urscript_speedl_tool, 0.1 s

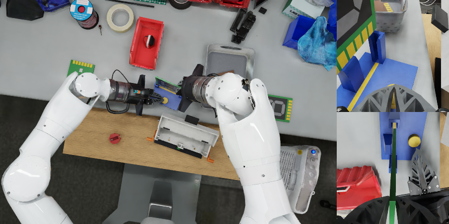R 32 807 129, -46 86 21, -41 0 -91, 4. L -25 953 102, 82 58 -5, -6 0 -100, 0. Camera 1004, 0 100 6, 100 0 0

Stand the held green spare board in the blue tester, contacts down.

speedl(in_tool([0.016, -0.005, 0.020, 0.02, -0.01, -0.02]), a=5) # right
rq_move(255) # right
speedl(in_tool([0.000, 0.000, 0.000, 0.00, 0.00, 0.00]), a=5) # left
rq_move(255) # left
